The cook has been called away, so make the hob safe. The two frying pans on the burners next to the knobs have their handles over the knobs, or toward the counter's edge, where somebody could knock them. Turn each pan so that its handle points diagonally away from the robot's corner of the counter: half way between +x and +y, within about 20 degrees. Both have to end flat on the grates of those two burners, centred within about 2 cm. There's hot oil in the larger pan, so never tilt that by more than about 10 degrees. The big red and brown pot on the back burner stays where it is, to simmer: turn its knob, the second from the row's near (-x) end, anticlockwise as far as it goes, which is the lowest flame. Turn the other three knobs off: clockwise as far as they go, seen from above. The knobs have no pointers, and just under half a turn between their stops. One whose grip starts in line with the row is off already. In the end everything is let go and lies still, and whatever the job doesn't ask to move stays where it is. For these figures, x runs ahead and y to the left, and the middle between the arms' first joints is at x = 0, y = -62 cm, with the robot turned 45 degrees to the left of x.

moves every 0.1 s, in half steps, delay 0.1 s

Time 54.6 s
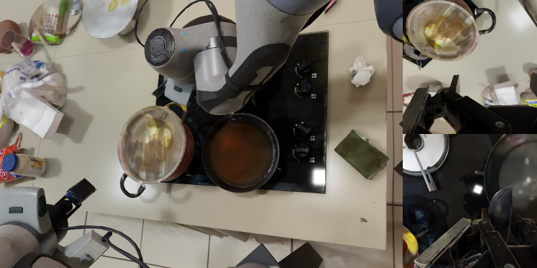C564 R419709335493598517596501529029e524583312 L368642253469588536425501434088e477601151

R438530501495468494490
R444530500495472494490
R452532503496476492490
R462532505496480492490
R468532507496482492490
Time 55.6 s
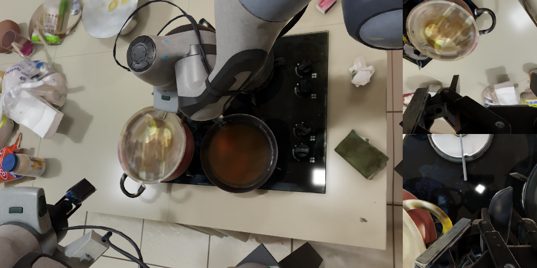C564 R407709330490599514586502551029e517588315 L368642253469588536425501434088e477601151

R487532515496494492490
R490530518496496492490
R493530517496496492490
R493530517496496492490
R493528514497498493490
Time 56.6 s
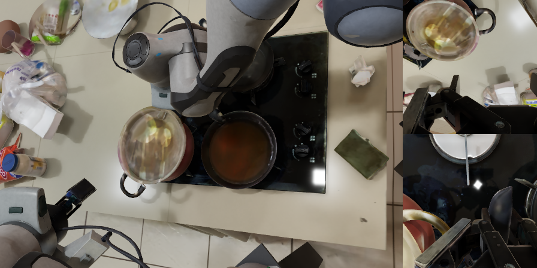C564 R405713332493599511584500554029e513591318 L368642253469588536425501434088e477601151

R504500498
R504500498
R504500498
R504500498
R504500498
R504500498
R504500498
R504500498
R504500498
R504500498
R506500499
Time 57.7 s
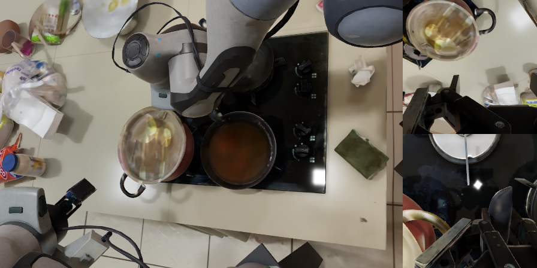C564 R404713332493599511585500553029e513591318 L368642253469588536425501434088e477601151

R506500499
R504500501
R504500501
R504500501500498500517
R504498501500498500517
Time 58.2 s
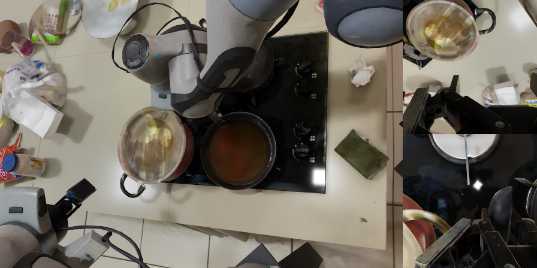C564 R405713332493599511585500553029e513591317 L368642253469588536425501434088e477601151

R504496501500498500517
R502494501500498500510
R498468503494498498500
R495446507489500495500
R495416507482506490500
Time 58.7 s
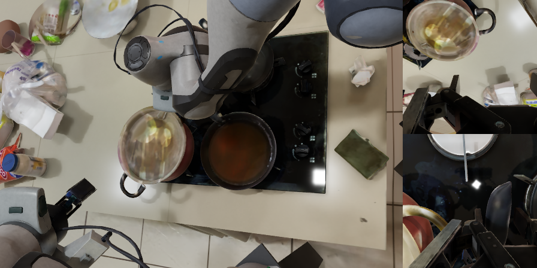C564 R406712331495599511585498552046e514590317 L368642253469588536425501434088e477601151

R491394503474510489500
R484414501476534493486
R482444502481556499486
R481476499486594503487
R483496496489622502500
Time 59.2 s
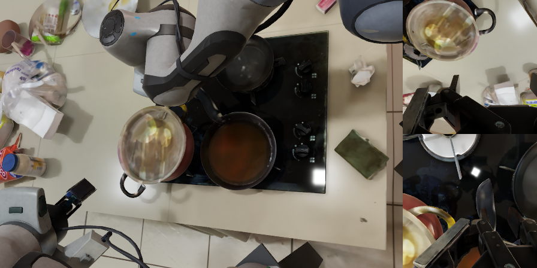C564 R407699332500600504596499528032e517588316 L368642253469588536425501434088e477601151

R485498497491640503500
R482498497492646504500
R501498484492612504500
R518496471492576504500
R541498458492554504500
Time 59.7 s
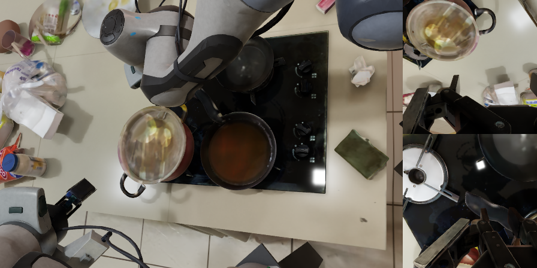C564 R409701330502600503587499451032e518587314 L368642253469588536425501434088e477601151

R561498450494546505500
R565496452495538507500
R570494451495538507500
R573494451495538507500
R566494453495536507500
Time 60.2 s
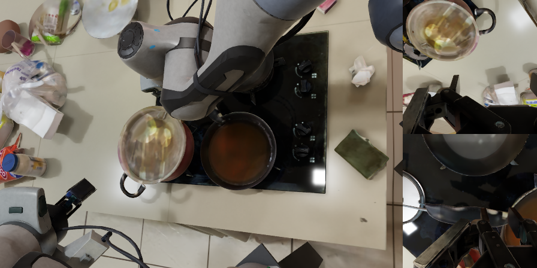C564 R421702321504600502571499430032e525583310 L368642253469588536425501434088e477601151

R567496452494536508500
R567496449494538508500
R560496452494536508500
R563498451497538508500
R564500447497538508500
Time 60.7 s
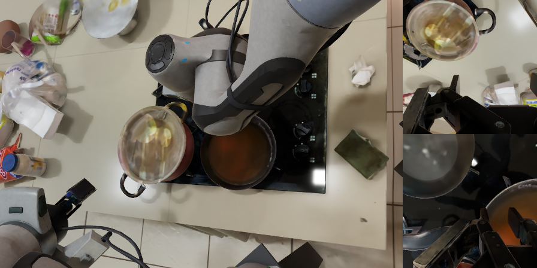C564 R436704313504600502553500415032e536578305 L368642253469588536425501434088e477601151

R557500449494536508500
R559502446494536508500
R561504447494538508500
R554504450496536509500
R556506447496536509500
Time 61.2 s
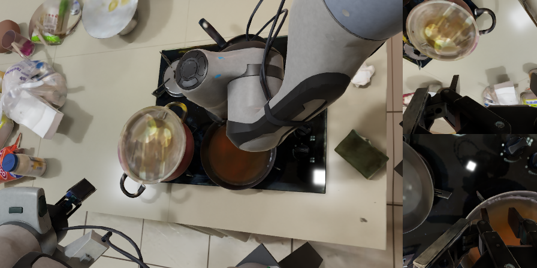C564 R450707304504600502531501405032e545575301 L368642253469588536425501434088e477601151

R560506444497538508500
R555504448497536508500
R555504448497536508500
R556504447496538509500
R550504449496536509500
